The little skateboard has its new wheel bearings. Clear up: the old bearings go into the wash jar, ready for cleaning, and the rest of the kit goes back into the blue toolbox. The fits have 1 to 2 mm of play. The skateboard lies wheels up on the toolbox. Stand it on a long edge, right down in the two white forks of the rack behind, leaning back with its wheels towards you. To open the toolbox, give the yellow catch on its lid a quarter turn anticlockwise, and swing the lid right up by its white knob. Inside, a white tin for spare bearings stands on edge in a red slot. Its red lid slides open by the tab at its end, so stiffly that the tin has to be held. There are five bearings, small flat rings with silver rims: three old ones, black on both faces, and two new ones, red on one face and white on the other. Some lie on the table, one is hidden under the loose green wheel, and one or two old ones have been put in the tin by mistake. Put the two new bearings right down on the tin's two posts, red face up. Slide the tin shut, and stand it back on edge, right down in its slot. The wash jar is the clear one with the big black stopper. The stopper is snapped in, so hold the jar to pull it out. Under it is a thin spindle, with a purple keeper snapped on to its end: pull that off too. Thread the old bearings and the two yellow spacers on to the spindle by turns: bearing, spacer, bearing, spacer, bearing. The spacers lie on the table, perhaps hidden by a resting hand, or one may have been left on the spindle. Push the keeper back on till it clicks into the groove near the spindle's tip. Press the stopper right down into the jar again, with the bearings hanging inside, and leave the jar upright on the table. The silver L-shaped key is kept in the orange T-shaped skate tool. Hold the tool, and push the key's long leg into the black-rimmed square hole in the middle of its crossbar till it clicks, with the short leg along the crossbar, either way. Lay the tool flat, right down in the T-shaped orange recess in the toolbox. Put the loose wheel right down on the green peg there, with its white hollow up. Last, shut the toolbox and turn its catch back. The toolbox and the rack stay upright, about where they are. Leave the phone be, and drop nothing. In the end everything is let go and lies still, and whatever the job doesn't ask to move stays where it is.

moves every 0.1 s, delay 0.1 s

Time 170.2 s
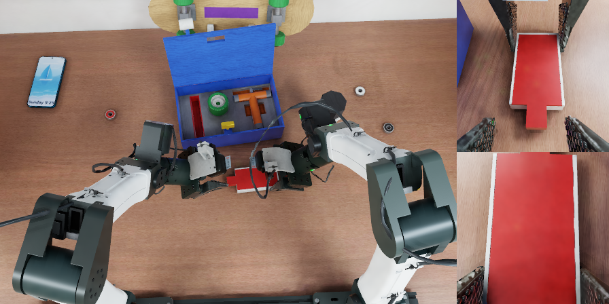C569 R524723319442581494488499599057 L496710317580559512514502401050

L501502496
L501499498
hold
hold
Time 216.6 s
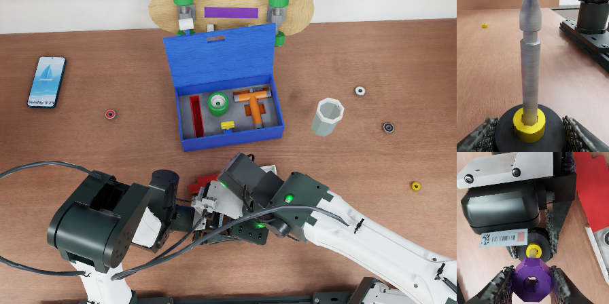C569 R503691288467594509527500596023 L505711287598517488487502401047

R496487504504500503490 L499503497
R497488503503500503490 L499503497
R497490502503500503490 L499503497
R499494501 L499503497
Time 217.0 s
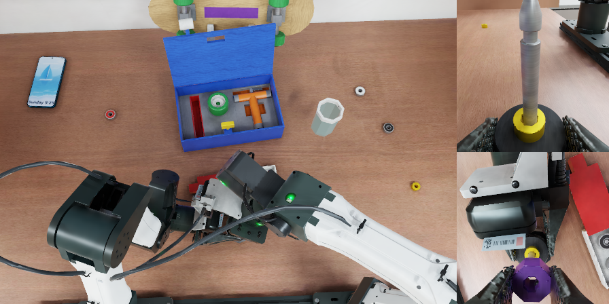C569 R502688289464593511527499596023 L505711287598517488487502401047

R500498500 L499503497
R499500500 L499503497
L499503497
L499503497
L499503497498499501525
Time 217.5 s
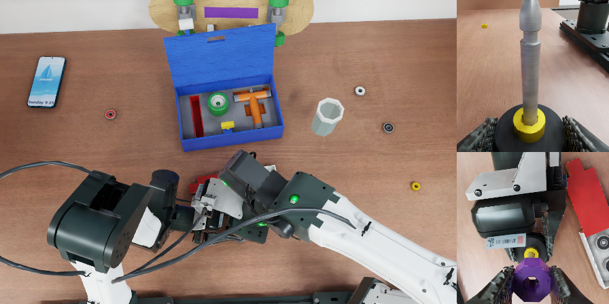C569 R502688289464592512527499596023 L505711287598517488487502401047

L499503497498499501525
L499504496497499501521
hold
hold
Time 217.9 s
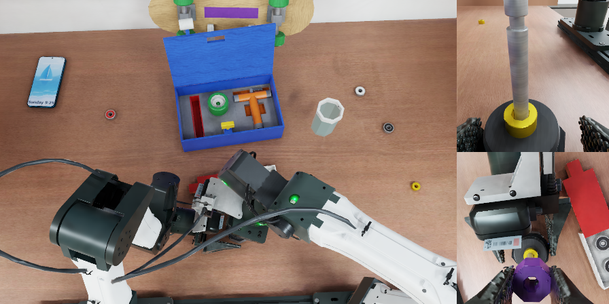C569 R502687289464592512527498596023 L505713286598518487487499401070

L500498502
R513494495499503499490 L495492505501500500500
R526488490499505499490 L491487508503500499500
R525488489499505500490 L493482513510501497500
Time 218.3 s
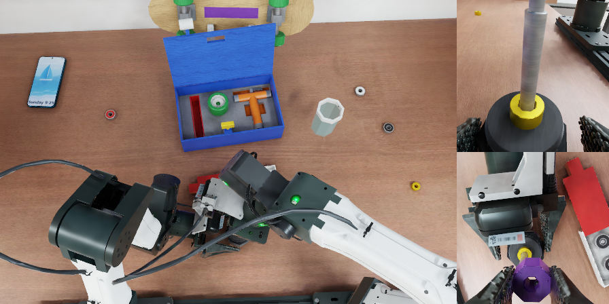C569 R505685287464593512528498596023 L503714283597521486488487402070

R529501491499509500490 L488477517515501495500
R536520489497513497490 L482477513512501495500
R544529487495516495490 L477473514516502493500
R533522491496514496490 L485474517522502491500
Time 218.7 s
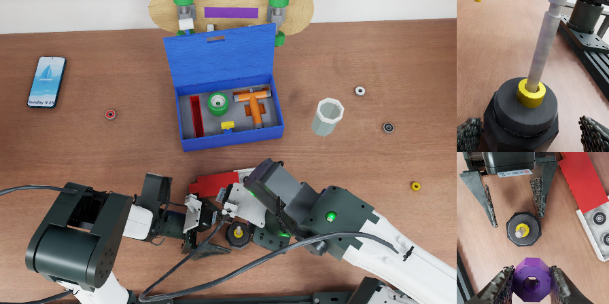C569 R514685284464592517537498593023 L497712283596523484490473404070

R527528495497515497490 L489477519529502490500
R527538497496517497490 L489480515523502492500
R529544497495519496490 L488481514518501493500
R522545501496518497490 L492486516520500493500
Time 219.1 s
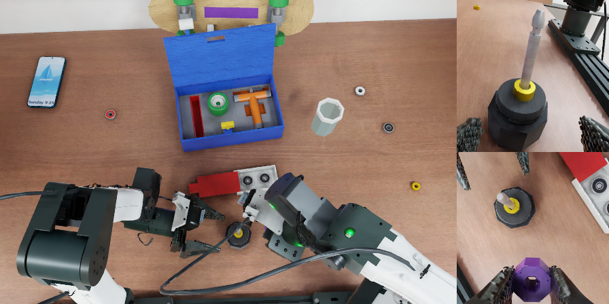C569 R521693283466592521550498587023 L493707284596521483487482402070

R515547505496517497490 L496490515519500494500
R513551507496517497490 L499492513513499495500
R513544503495514495490 L499492513509499496500
R512542501494511495490 L499492512507498496500
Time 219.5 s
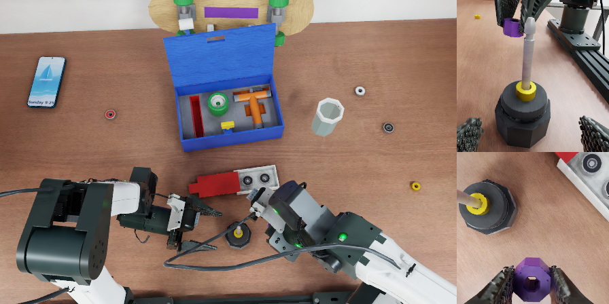C569 R522705286468591526562499579023 L492707285596521484485493401070

R508538502495508496490 L499492513507498496500
R508537501495507495490 L499493509504498496500
R509534499495506495490 L500495507503499497500
R509529498495505496490 L500497504
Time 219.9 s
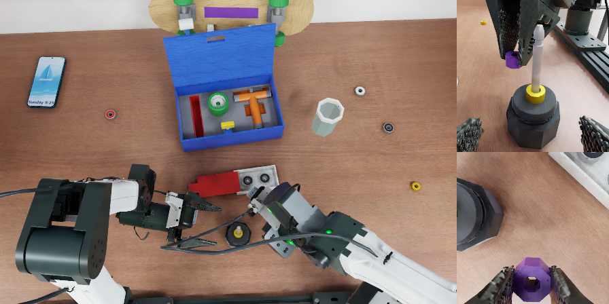C569 R521713289469591528566499575023 L492705287597519486486498401070

R510526497495504496490
R510523496496503496490
R510522494496503496490
R511521493496503496490
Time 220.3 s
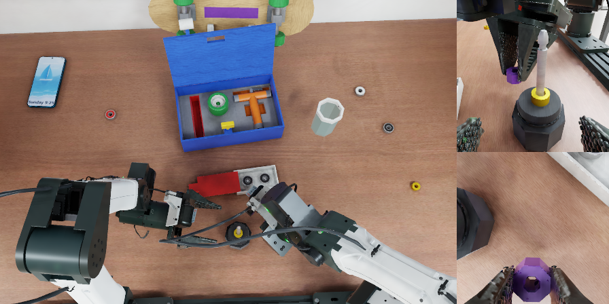C569 R521716290470591528567500574023 L492705288597518487486500401070

R511522493495502495490
R511522493496502495490
R511521493496502496490
R511517492496502496490
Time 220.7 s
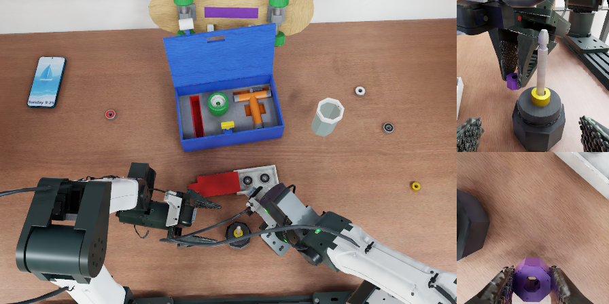C569 R521719291470591528568499573023 L492705288597518487486499401070

R511515492496502496490
R510513493496502496490
R510513493496502496490
R510513493496502496490
R510513493496502496490
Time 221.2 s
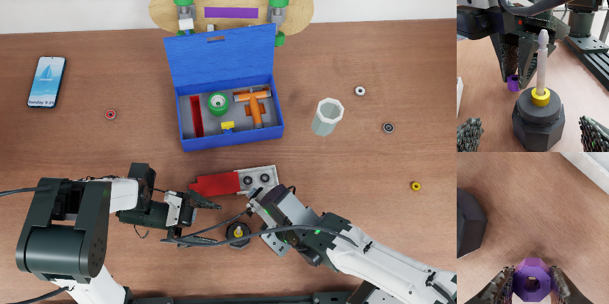C569 R521720290471592527568500573023 L492705288597518487486499401070

R509510494497501497490
R506506497
R503503499
R501502499
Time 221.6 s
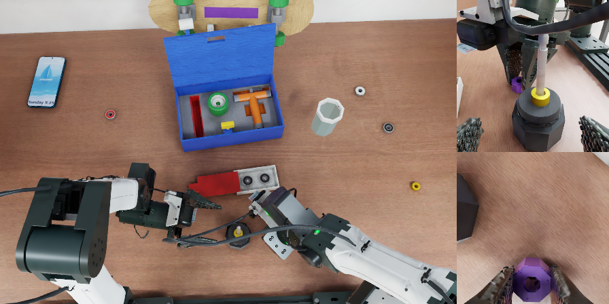C569 R523723289473593526569500573023 L492705288597518487486499401070

R501502499
R501502499
R501501499
R501501499
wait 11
R501501500500500500514
R501501500500500500513
R501501500500500500511
R497497502
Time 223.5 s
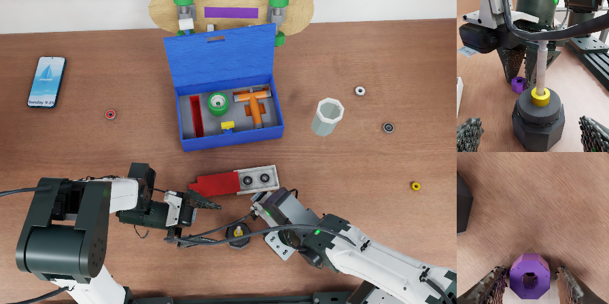C569 R524724288475593525569500572035 L492705288597518487486499401070

R497497502
R497497501
R491491507502500502500 L496494501498497503500
R486485512504500504500 L491487502497493506500
R487473511504500504500 L485484502494488510500
R489462509503499503500 L482487499490485512500
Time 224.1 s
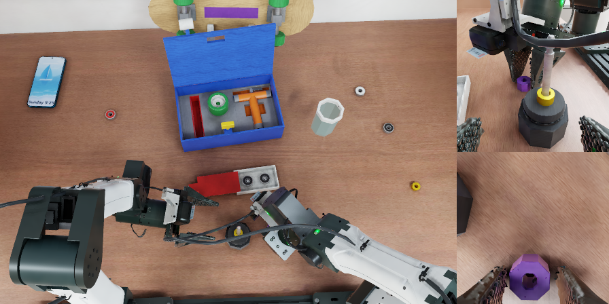C569 R525724288476594523569500572035 L490701290597522493493500400070

R489449506504498504500 L483495497486485512495
R488441504505497505500 L485500497486486511495
R490439499505497505500 L486502497487488510500
R489449501505497505500 L490503496489491508500
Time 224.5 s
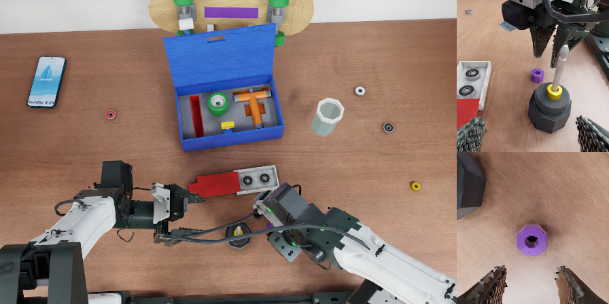C569 R528712284481596518569500572035 L484698291594533506509492401066

R484449500503494503500 L489501496490490508500
R482448496500492499500 L486499496490488509500
R479450497500492500500 L486499497491488509500
R471453500499491498500 L485500497490487510500
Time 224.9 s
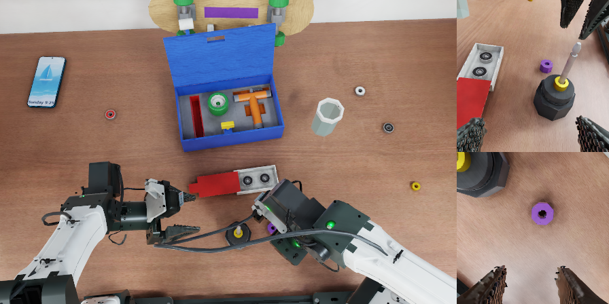C569 R527700281485598512565500576035 L480696292590541513521486403066

R466454500497490496500 L484500498489485511500
R466461503499491498500 L486500499491487510500
R461469507500492499500 L485499501492487510494
R457474508499492497500 L484498502491487510494
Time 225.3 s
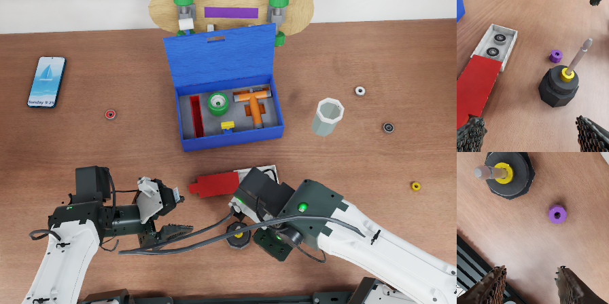C569 R520691280494600503558500582035 L476695291583551520535479409063

R453477509498492496500 L484495504493487510500
R458489509500494499500 L481492507494485512500
R462499509502496502500 L478491507493483513500
R474508506502497503500 L475490508492481515500
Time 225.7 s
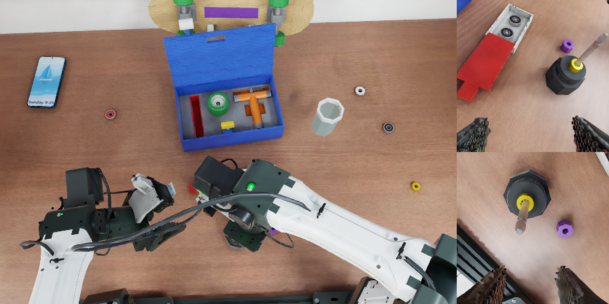C569 R509691283503600498553500585035 L471693291574562526549476416060

R480511505503498504500 L474491509491480516500
R487504502503499504500 L473494508491479516494
R493500498502499502500 L472496508490479516494
R493496498502499502500 L472496506490479516495
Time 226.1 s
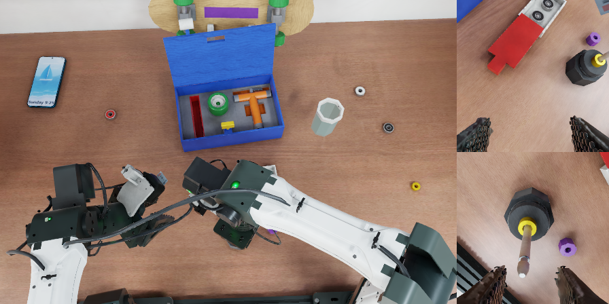C569 R506695284502600499552500585035 L464690293558575531567477430055

R493495499502498503500 L472495507491479516500
R493495499502498503500 L472493507491479517500
R493494499502498503500 L473491506491479517500
R494494499502499502500 L473490506491479517495
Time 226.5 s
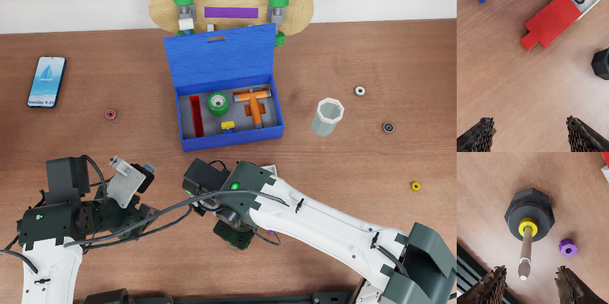C569 R505696284501600499551500586035 L456688295540586532583482447053

R495494500 L473491506492480516495
R496494502 L479494505495484513500
R496494502 L482494504496487511500
R496494502 L484494503496488510500
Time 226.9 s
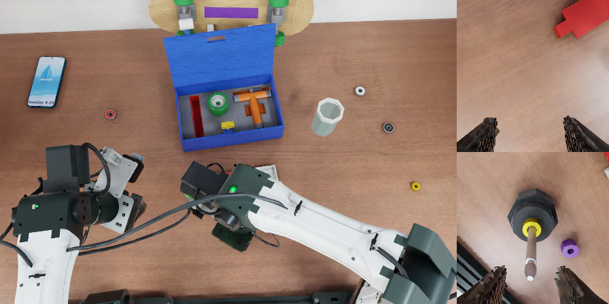C569 R505696283502600499551500586035 L450687296523593529592488462048

R496494502 L486493504497489510500
R497496502 L487493504498491509500
R499497501 L490494503499493508500
R499498500 L490494504499493507500
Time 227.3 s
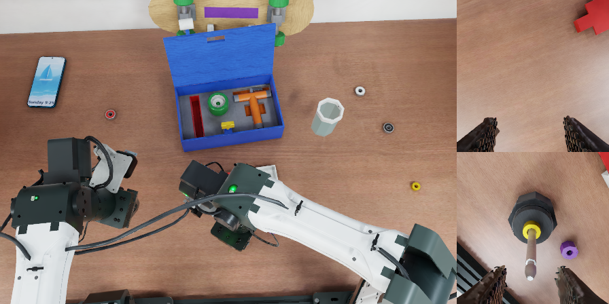C569 R504695284500600500551500586035 L447685296514596526596493471048

R499498500 L490493503499493507500
L490493504499493507500
L493494503500495506500
L495496503501497505500
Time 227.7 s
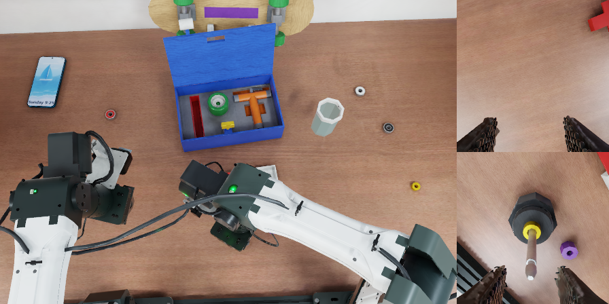C569 R504694284500600500551500586035 L445684297509597523597497477048

L497496502501498504500
L498496502502499503500
L499496502502499503500
L499496502502500502500
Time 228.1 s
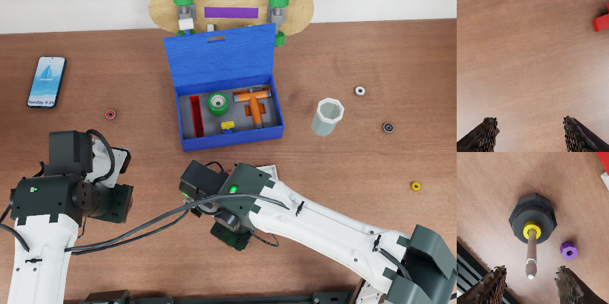C569 R504694284500600501551500586035 L444684297507597523598498478048

L499496502
L499496502
L500497501
hold
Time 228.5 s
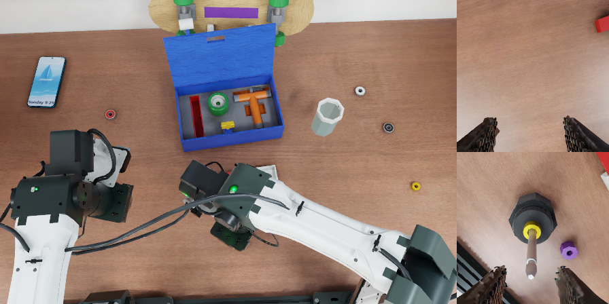C569 R504694284500600501551500586035 L444684297506597524598499478048

hold
hold
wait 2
R501507500
R501514499
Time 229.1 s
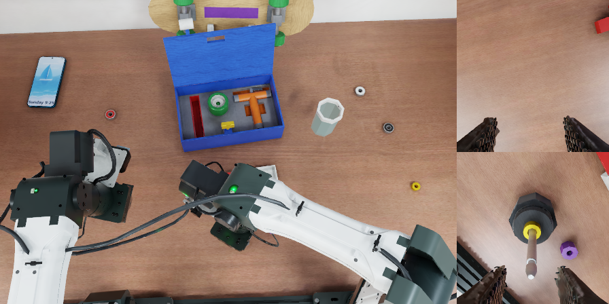C569 R503694284499600501551500586035 L444683297506597524598500478048

R505521497
R510527493497500497500
R511528493497500496500
R510527494497500496500
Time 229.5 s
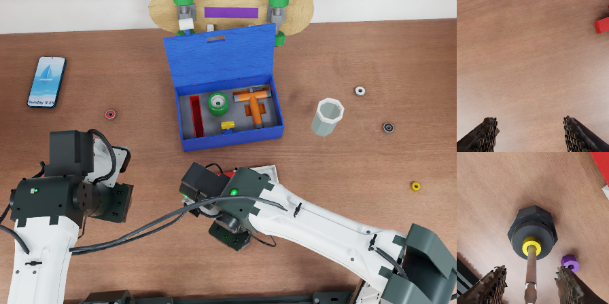C569 R502699285496600503551500586035 L444683297506597524598500478048

R510521494497500496500
R509521494497500496500
R508522494497500495500
R509523494496500495500
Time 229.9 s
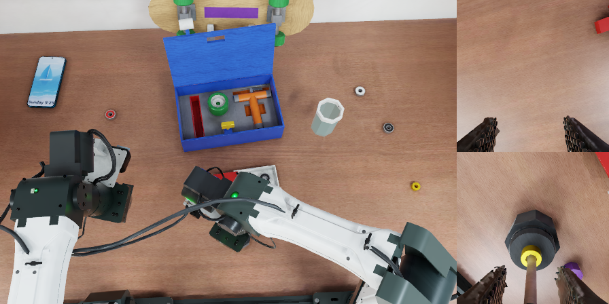C569 R502702285494600504551500586035 L444683297506597524598500478048

R510521494496500494500
R511523494496500494500
R510525494496500494500
R511526494496500493500
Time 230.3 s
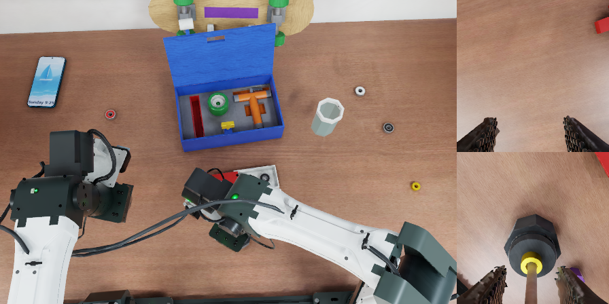C569 R501704285493600505551500586035 L444683297506597524598500478048

R511526493495500493500
R511523493496500493500
R511520493496500494500
R511518493496500494500
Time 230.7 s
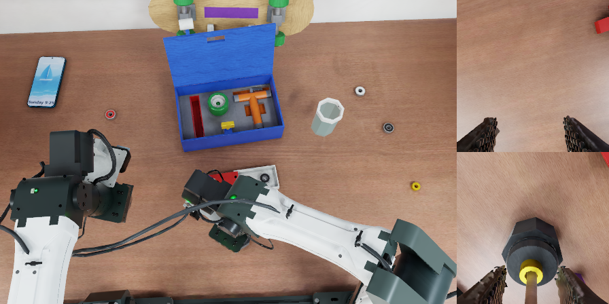C569 R501706285494600504551500586035 L444683297506597524598500478048

R511518493496500494500
R511517493496500494500
R511517493496500494500
R509514495496500495500
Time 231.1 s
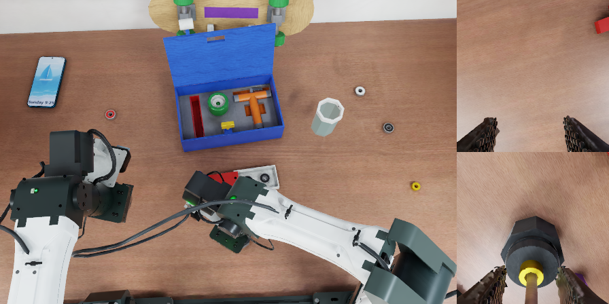C569 R503709284497600503551500586035 L444683297506597525598500478048

R505508497498500497500
R503503498
R502501499
hold
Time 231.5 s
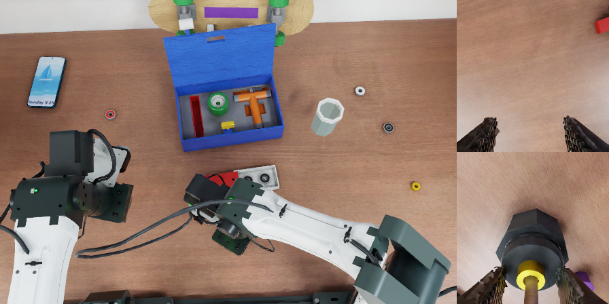C569 R504710284499600501551500586035 L444683297506597525598500478048

hold
hold
R500500500499500500465
R500500500499500500465
R500500500500500500483
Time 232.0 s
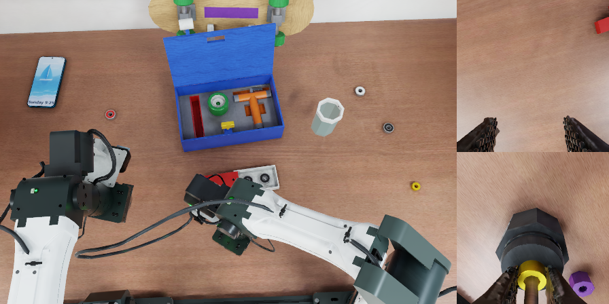C569 R504711284499600501551500586018 L444683297506597525598500478048

R500500500500500500483
R500500500500500500483
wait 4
R494495503501500502490
R489490507502500504490
R489482507502500504490
R490475506502500504490
R490470505502500504490
R491467505502500504490
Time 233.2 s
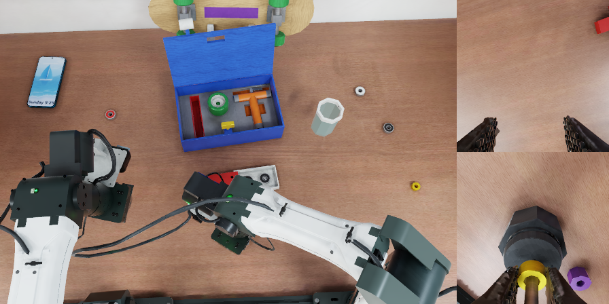C569 R504707284500600500551500586018 L444683297506597525598500478048

R492465505503500504490
R492464504503500505490
R493463504503500505490
R494461504503500506490
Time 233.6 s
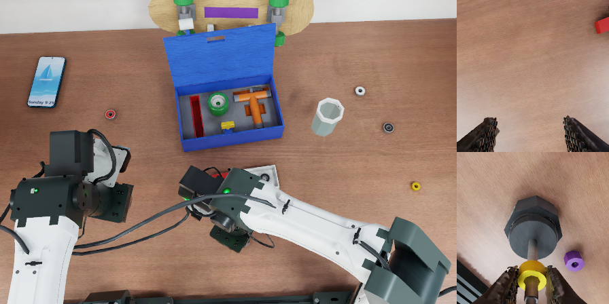C569 R504700283503600499551500586018 L444683297506597525598500478048

R494461504504500506490
R494462503504500506490
R494470503504500506490
R493478504504500506490
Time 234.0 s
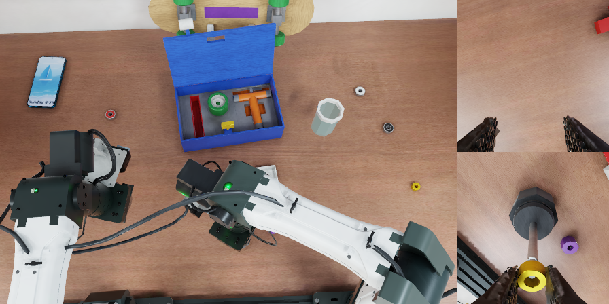C569 R504693283503600499551500586018 L444683297506597525598500478048

R494484503503500506490
R494485503503500506490
R494485503503500506490
R495485503503500505490
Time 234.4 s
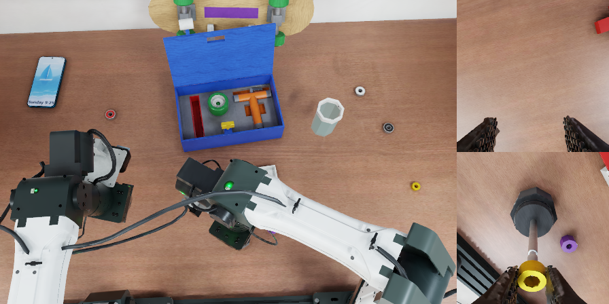C569 R504692283502600499551500586018 L444683297506597525598500478048

R495487503503500505490
R497492502502500503490
R499497500
hold
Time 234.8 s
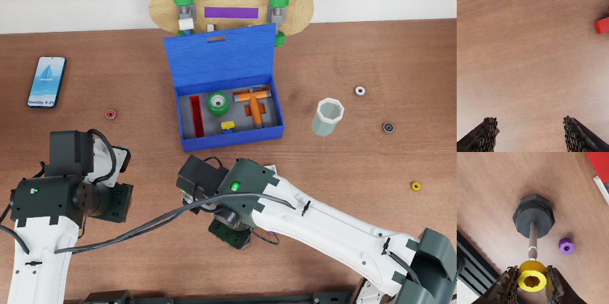C569 R503689284498600502551500586018 L444683297506597525598500478048

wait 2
R511498505500504500490 L508503503499504501500
R523496510500508500490 L517506506499509502500
R535495513500512500490 L524509508497512503495
R545498513499514499490 L526511509496513503495
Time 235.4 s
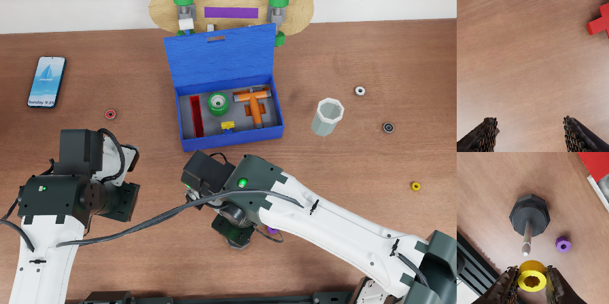C569 R507685287495600503556500583018 L450684299507597524595501468046

R546503510498514497490 L525512509496512503500
R547505506497515497490 L525511510497513503500
R547506503497515497490 L526511509496513503500
R545506502497515497490 L525510509496513504500
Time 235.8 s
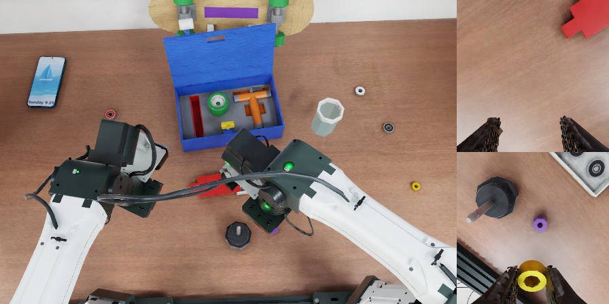C569 R521684291496600504570500571018 L459688302508598520588502453044

R545507498498515498490 L526511510497514504500
R546508495497516498490 L528511511497516504500
R542508493497514498490 L525511509497515504500
R541509491497515498490 L527512509497516504494
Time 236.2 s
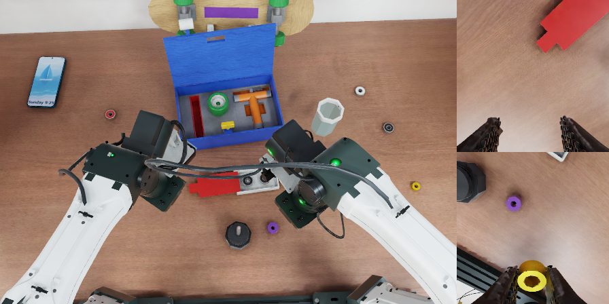C569 R536683291497600505582500557018 L469690305508598516579503439044

R542511488497516498490 L529513510497518504494
R536512488496514497490 L524511509497516504500
R529511488496511498490 L526513510496517505500
R525512488496510498490 L530513511496519505500
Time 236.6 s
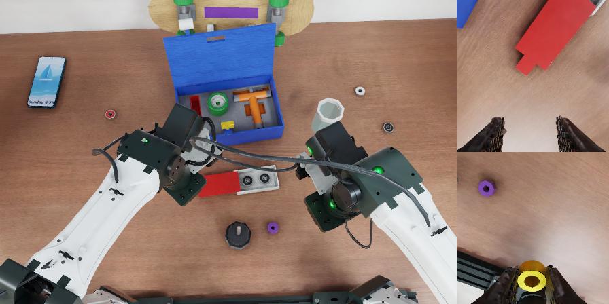C569 R546683289497600506590500543018 L479693308508599512567504426038

R519512489496507498490 L524512508497516504500
R511510491496504498490 L524513507496517504500
R506510494496501498490 L529513510497519504500
R505510494495501498490 L524512508496516504500
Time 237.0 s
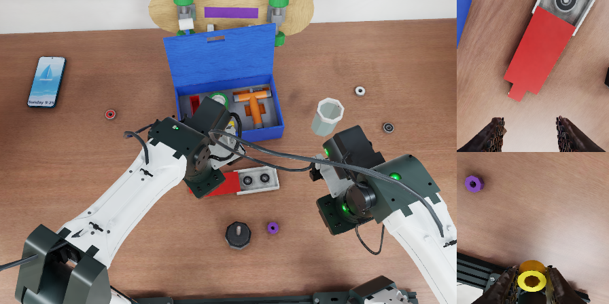C569 R550683287498600506592500538018 L489696313507599509553504415038

R505510494495501498490 L524515505495517505495
R504510494496501498490 L527515508495519505495
R503508496497500499490 L523513507496516504500
R502505498 L524516505496517505500
